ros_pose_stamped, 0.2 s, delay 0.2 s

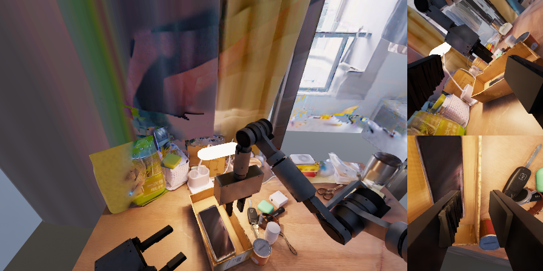R 523 -107 109, 0 0 -100, 36 -93 0, 32. L 374 76 173, 62 -79 5, -45 -40 -80, 72. Base. Camera 123 2 688, 82 -1 -57, 0 -100 0
right_pose: {position: {x: 0.5228, y: -0.1069, z: 0.1086}, orientation: {x: 0.983, y: 0.181, z: -0.001, w: 0.000}}
right_gripper: {position: 0.0322}
left_pose: {position: {x: 0.3739, y: 0.0764, z: 0.1732}, orientation: {x: -0.422, y: 0.547, z: -0.723, w: 0.005}}
left_gripper: {position: 0.0717}
base: {forward: 0.0000, left: 0.0000, turn_left: 0.000}

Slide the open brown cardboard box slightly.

right_pose: {position: {x: 0.5248, y: -0.1103, z: 0.0982}, orientation: {x: 0.983, y: 0.181, z: 0.000, w: -0.006}}
left_pose: {position: {x: 0.3739, y: 0.0764, z: 0.1733}, orientation: {x: -0.422, y: 0.547, z: -0.723, w: 0.004}}
